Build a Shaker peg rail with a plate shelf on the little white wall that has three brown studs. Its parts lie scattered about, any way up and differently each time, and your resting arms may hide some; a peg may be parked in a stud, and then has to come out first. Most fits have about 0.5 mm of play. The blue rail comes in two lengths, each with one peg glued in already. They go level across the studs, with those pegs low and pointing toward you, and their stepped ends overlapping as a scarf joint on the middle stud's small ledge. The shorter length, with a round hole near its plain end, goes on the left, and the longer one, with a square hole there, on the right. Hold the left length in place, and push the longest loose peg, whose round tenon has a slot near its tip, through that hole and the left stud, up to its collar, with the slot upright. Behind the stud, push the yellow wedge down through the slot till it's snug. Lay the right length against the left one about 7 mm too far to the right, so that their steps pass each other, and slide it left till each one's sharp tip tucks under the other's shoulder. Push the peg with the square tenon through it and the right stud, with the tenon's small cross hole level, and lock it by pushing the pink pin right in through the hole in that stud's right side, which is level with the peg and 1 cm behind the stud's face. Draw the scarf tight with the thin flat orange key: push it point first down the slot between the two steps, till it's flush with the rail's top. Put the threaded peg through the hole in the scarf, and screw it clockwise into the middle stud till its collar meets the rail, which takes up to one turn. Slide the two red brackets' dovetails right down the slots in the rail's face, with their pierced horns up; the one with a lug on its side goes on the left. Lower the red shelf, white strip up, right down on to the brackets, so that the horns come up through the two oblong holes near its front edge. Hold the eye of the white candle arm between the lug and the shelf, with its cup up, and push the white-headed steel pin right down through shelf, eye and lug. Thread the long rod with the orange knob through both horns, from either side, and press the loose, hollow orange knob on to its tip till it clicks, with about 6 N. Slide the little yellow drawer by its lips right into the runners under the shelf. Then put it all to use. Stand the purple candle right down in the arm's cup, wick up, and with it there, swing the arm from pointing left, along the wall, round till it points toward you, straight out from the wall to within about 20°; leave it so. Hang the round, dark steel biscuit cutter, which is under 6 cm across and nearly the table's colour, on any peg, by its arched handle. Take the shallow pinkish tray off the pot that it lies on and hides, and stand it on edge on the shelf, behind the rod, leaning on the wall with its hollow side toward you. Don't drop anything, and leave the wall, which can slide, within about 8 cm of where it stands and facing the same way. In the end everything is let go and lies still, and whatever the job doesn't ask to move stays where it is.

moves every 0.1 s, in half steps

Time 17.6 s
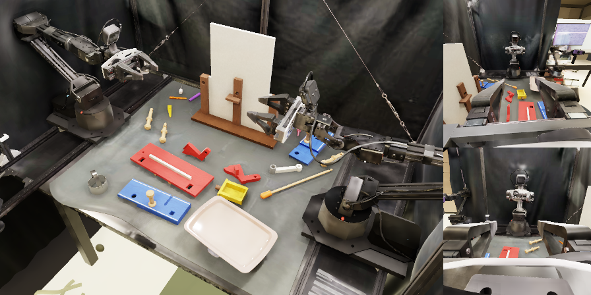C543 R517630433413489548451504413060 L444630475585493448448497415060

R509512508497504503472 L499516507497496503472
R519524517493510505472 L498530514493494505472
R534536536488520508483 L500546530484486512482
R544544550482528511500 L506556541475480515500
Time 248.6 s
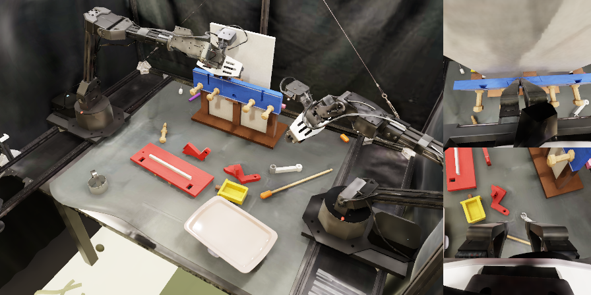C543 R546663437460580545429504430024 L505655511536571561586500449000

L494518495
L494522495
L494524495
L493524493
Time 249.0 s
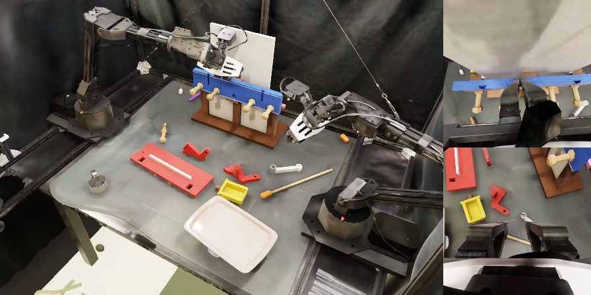C543 R546663437460580545429504430024 L505655511537570561586499448000

L494528492
L494530492
L494532492
L493534493
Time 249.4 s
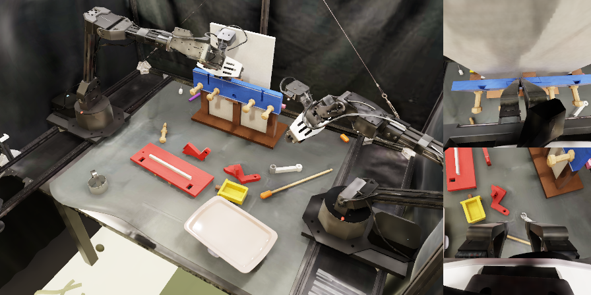C543 R546663437460580545429504430024 L505655511538569561586499448000

L493538493497502506500
L493540493497500506500
L493542493497500506500
L492542490498500509500
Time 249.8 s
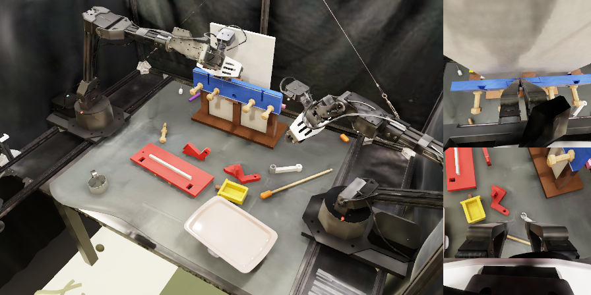C543 R546663437460580545429504430024 L505655511539569561585497448000

L492540490498500509500
L493540493498500509500
L493540493498500509500
L492540490498500509500
L492540490498500509500
L492540490498500509500
L492540490498500509500
L493540493498500509500
L489524488498500509532
L486508482498500509532
L482498475496498507524
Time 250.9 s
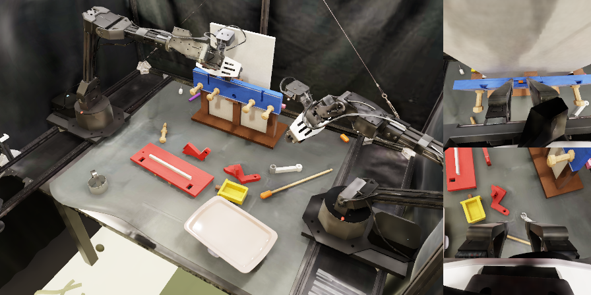C543 R546663437460580545429504430024 L504655511537570561586499449028

L480490468495498506507
L467492456492496500500
L455498451489492498500
L438516447484486497500
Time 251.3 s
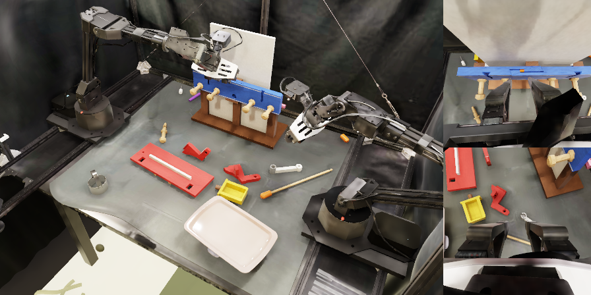C543 R546663437460580545429504430024 L499655505534573559588497453031

L423530445484482497500
L409554440484480499500
L399570436485478502500
L389578443486476506500
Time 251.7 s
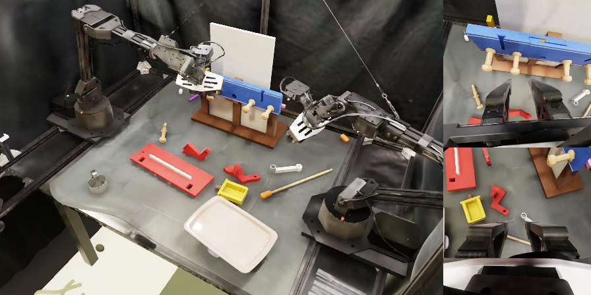C543 R546663437460580545429504430024 L485665496527579556594492466031

L383584448490474508500
L376580458493472507500
L371580467496472507500
L373576480500474508500
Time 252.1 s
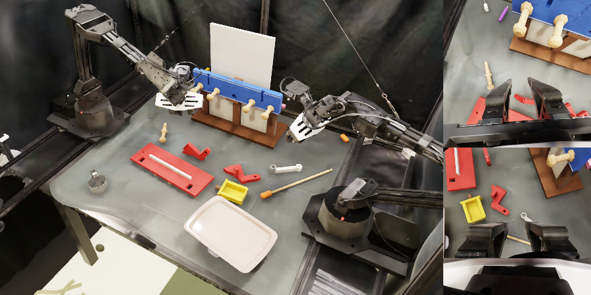C543 R546663437460580545429504430024 L465680489514582556598494484031

L378572489503476508500
L392566497505480510500
L405562504506484508500
L428558511506488508500
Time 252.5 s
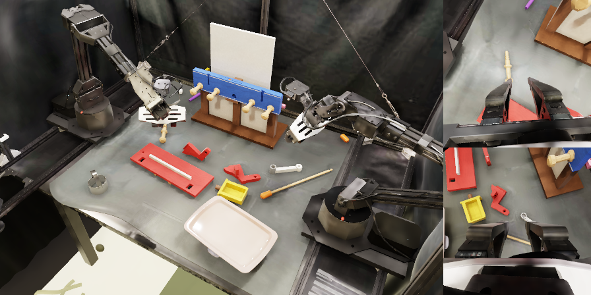C543 R546663437460580545429504430024 L450691488505581559600497495031

L446554516506492508500
L464548519505496507500
L474544520505498507500
L481530515504498504500
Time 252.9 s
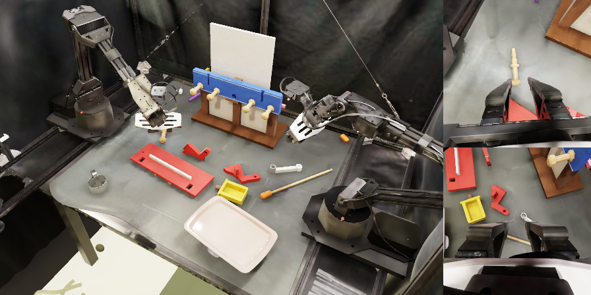C543 R546663437460580545429504430024 L446697490503581559600499497031

L485518514504498504500
L485510511
L485508511504498504500
L485506511
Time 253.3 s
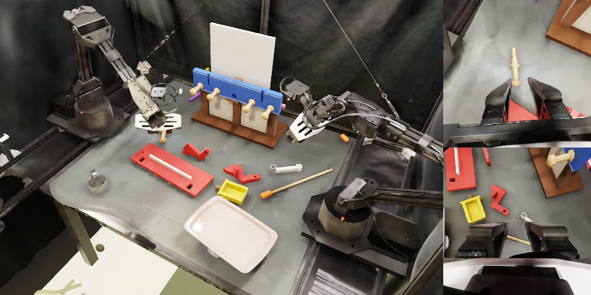C543 R546663437460580545429504430024 L446698490503581559600499497031

L486506509
L489506509
L493504505
L496502502
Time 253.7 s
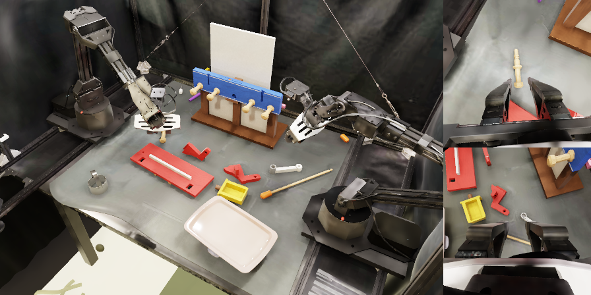C543 R546663437460580545429504430024 L444699491501580560600500497031

hold
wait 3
L499504501
L500510506
L502514507
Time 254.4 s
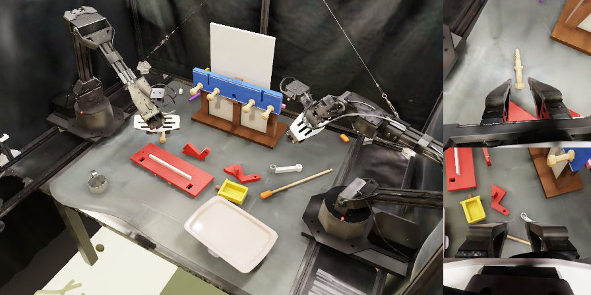C543 R546663437460580545429504430024 L444700492501579561600501498031

L502516507
L502516510501498499500
L502514510
L502514510
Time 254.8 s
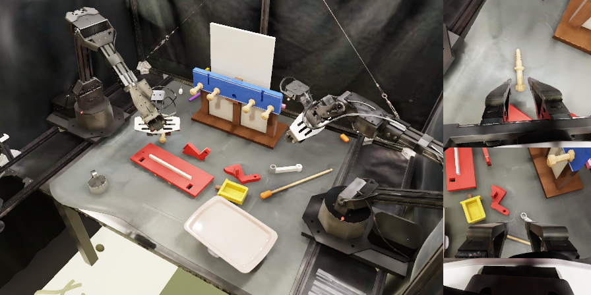C543 R546663437460580545429504430024 L443703493500579561600501499031

L503514508
L503512506
L503512508
L503512508
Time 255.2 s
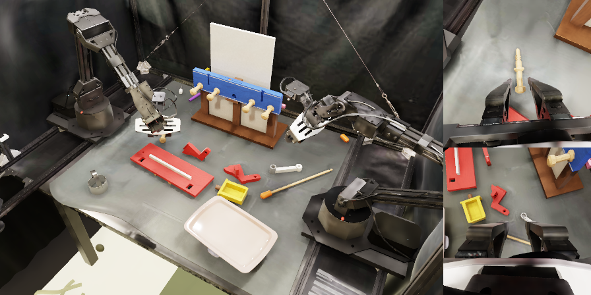C543 R546663437460580545429504430024 L444705494501579561600500499031

L502510507
L503512508
L503514508
L503510508
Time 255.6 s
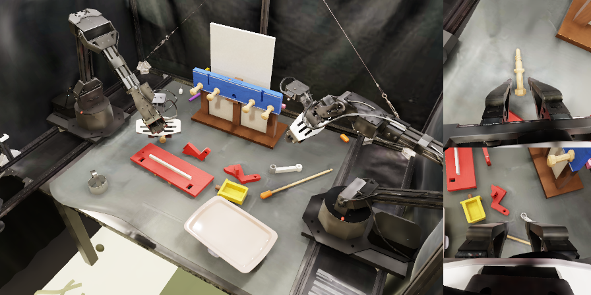C543 R546663437460580545429504430024 L444707495501579561600500499031

L503508506
L502506504
L503506506
L502506504
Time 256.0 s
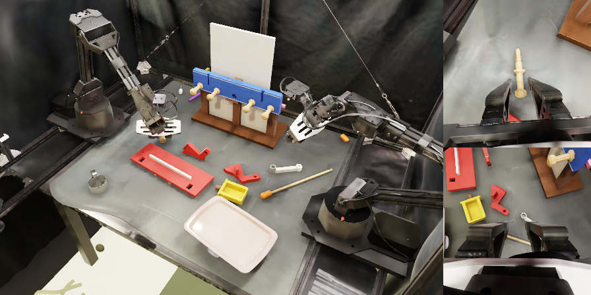C543 R546663437460580545429504430024 L444708495501579561600500499031

L502504504
L502502504
hold
hold
hold
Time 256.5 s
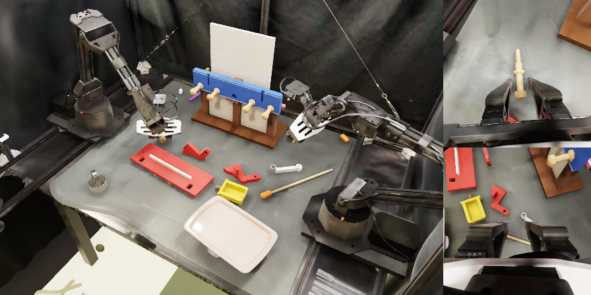C543 R546663437460580545429504430024 L444708496501579561600500499031

hold
hold
L501500499499500499469
L501498499499500499469
L500498500500500500481
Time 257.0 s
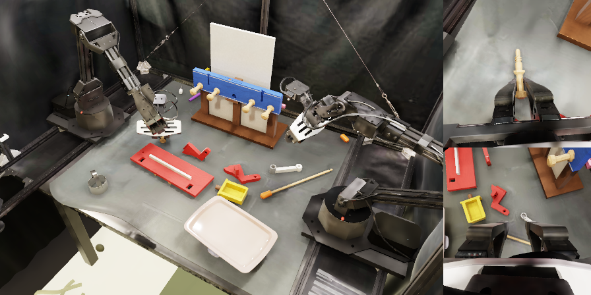C543 R546663437460580545429504430024 L444708496501579561600500498012

L500498500500500500489
L500500500500500500489
L500500500500500500489
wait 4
L499484501
L499468501500500503490
L503452497499500501490
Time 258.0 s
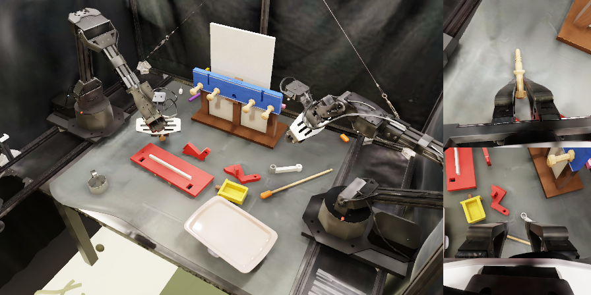C543 R546663437460580545429504430024 L443705497500579562600501499012

L508448494499502499490
L536452481493508493490
L559460470488514489490
L593456471488524484490
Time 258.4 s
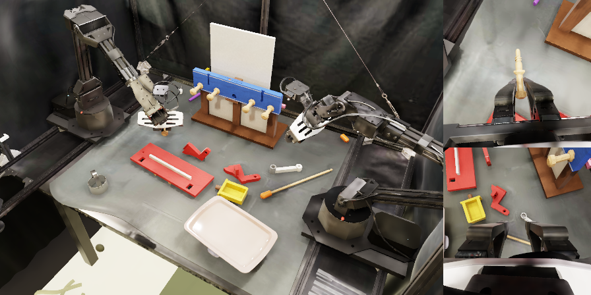C543 R546663437460580545429504430024 L449698494505581559600498493012

L619450475489532479490
L638442476489536474490
L644436471487536470490
L643430464485536465490
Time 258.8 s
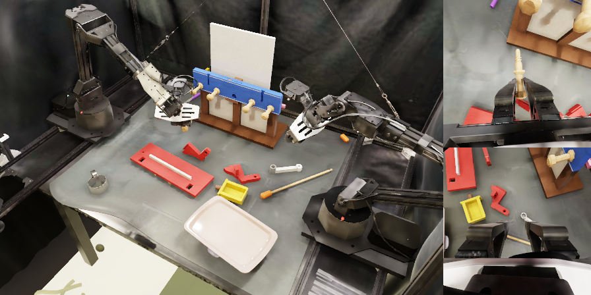C543 R546663437460580545429504430024 L470691491527582550595484474012

L638426460485536465490
L624420461487534467490
L610418465490530469490
L588420474494524473490
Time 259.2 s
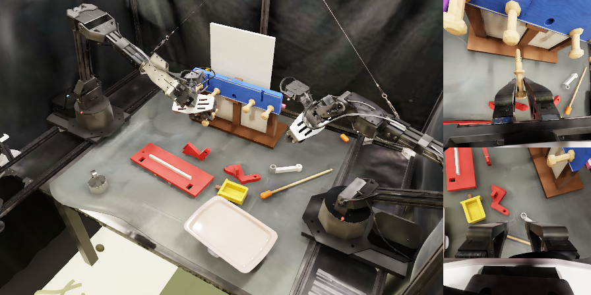C543 R546663437460580545429504430024 L488681486548579539585468459012

L573424485500520476490
L557438500502516483490
L544452510501510487490
L535464518500506492490
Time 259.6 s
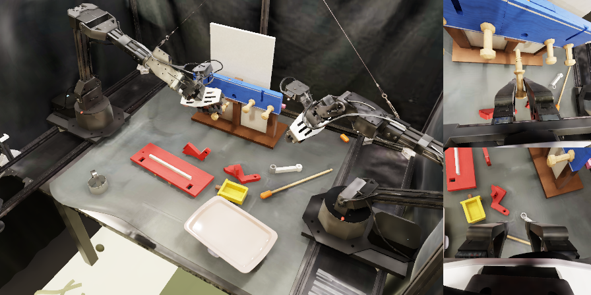C543 R546663437460580545429504430024 L495675487555575536580464453012

L529470521498504493490
L523474510498504493490
L518474500498502493490
L514476494498504493490
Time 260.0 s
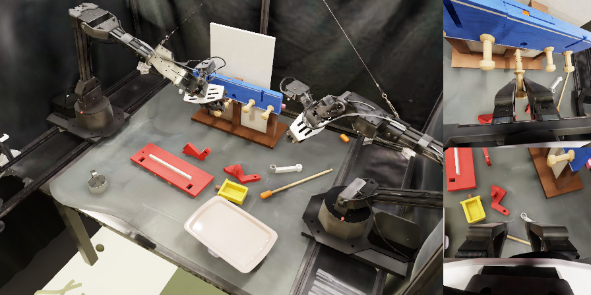C543 R546663437460580545429504430024 L497674491556575536580463453012

L512476492498504493490
L511478491500504494490
L510476492500504494490
L510480492
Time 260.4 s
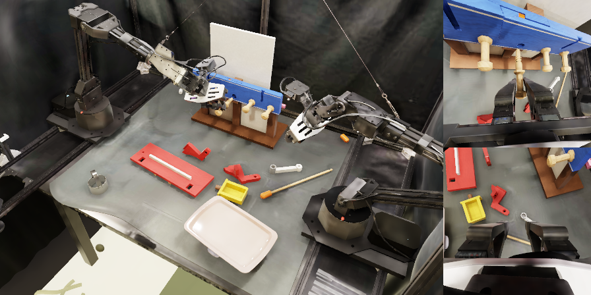C543 R546663437460580545429504430024 L498673490557574536579462452012

L507486495
L504494498
L501496499
hold
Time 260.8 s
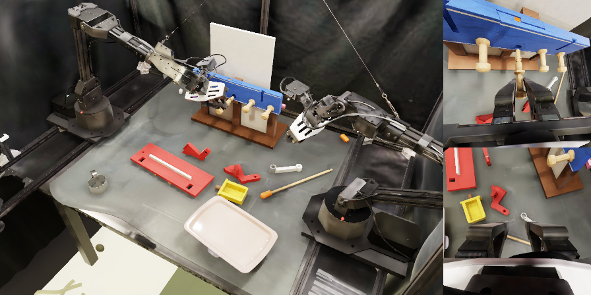C543 R546663437460580545429504430024 L499671490558573535578461452012

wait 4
L501502501
L503502503
L504504504
L504504504499498501490
L503504506
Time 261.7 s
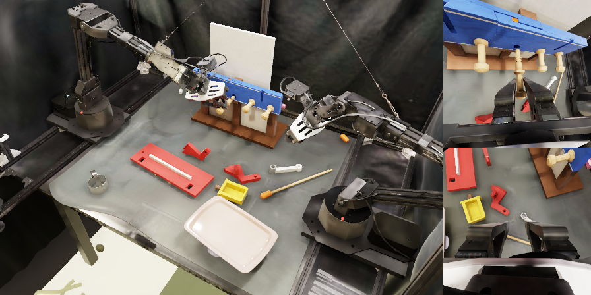C543 R546663437460580545429504430024 L499671490559573534578460451012

L503506508
L503506508
L502510507
L502510507
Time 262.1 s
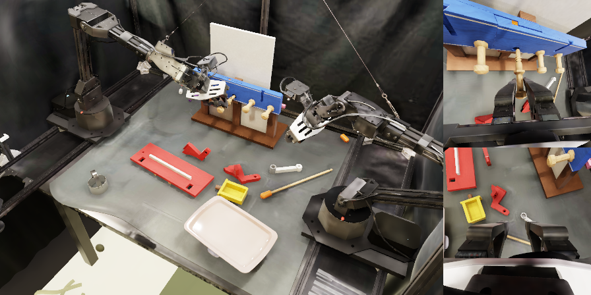C543 R546663437460580545429504430024 L500670490559573534578460452012

L500510508
L503510508
L503510508
L503510511
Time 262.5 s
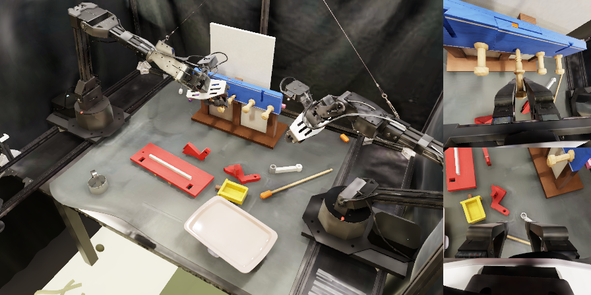C543 R546663437460580545429504430024 L500670491559573535578460452012

L505510512
L505510515
L507510517
L508508518
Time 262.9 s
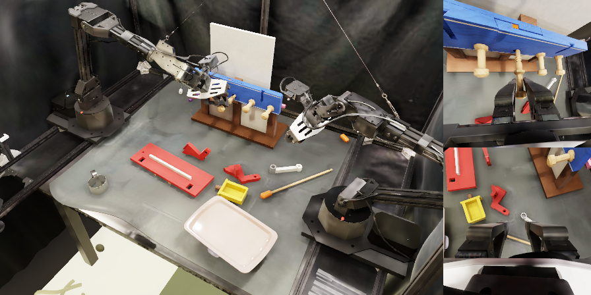C543 R546663437460580545429504430024 L501670492558574534578460452012

L510508522
L511508523
L511508523
L511508518
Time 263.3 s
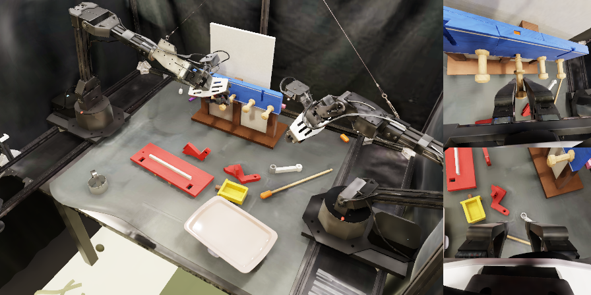C543 R546663437460580545429504430024 L502670494558574534578460452012

L509508517
L511510518
L511508518
L510508519
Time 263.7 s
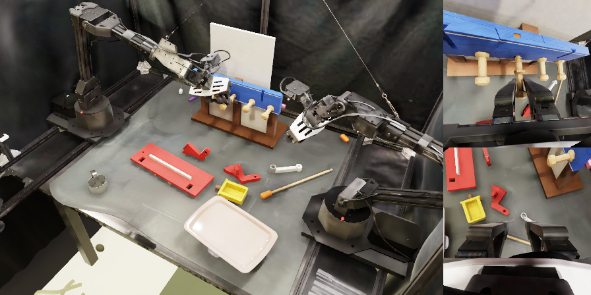C543 R546663437460580545429504430024 L502670495558574534578461452012

L511508521
L511508523
L513508528
L514508532
